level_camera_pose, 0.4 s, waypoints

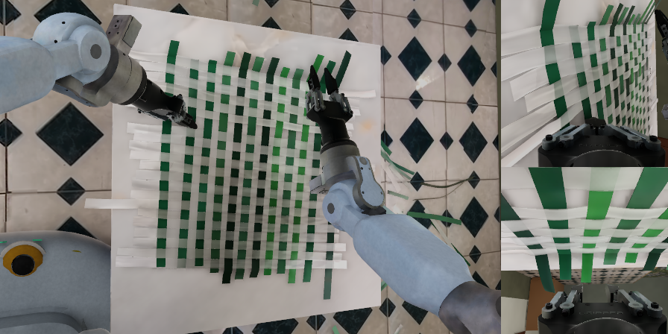R 533 801 213, 5 41 91, -100 -1 5, 32. L 279 841 94, 78 57 -27, 54 -82 -18, 0. Camera 849, 43 90 2, 90 -43 0
R633700303505541591400499505032 L570710274578557473554418482000

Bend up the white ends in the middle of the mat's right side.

R637697300505560579401514495035
